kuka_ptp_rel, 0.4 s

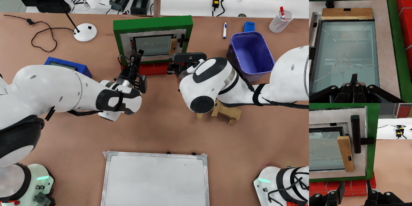R joints 44 13 3 -128 -102 146 132, 494 -110 203, 82 8 -56, 8 -100 -2, 44. L joints -69 34 21 -124 147 114 -86, 559 68 185, 93 -37 1, 1 0 -100, 0. Camera 0 2 927, 38 0 -93, 1 -100 1

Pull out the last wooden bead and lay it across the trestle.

R: PTP_REL {A1 1.21, A2 2.56, A3 0.19, A4 1.37, A5 -4.92, A6 -4.17, A7 3.76}
R: GRIP(44.8)
L: GRIP(0.1)
